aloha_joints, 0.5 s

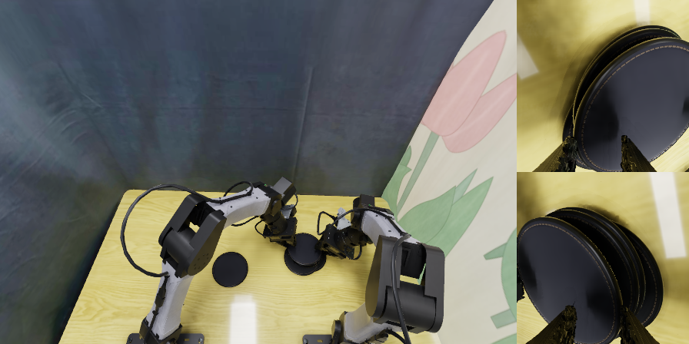R joints -14 88 50 -49 -29 4, 261 -210 52, 15 46 -87, -27 -83 -49, 31. L joints -41 121 89 -47 26 -31, 282 -113 46, -16 -45 -88, -19 -86 47, 30. Camera -116 -5 816, 68 -1 -74, 0 -100 1
[-0.720, 2.108, 1.559, -0.820, 0.448, -0.537, 0.32, -0.250, 1.539, 0.867, -0.864, -0.511, 0.069, 0.32]

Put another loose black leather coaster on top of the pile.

[-0.733, 2.109, 1.599, -0.819, 0.476, -0.508, 0.31, -0.258, 1.536, 0.864, -0.872, -0.552, 0.048, 0.33]
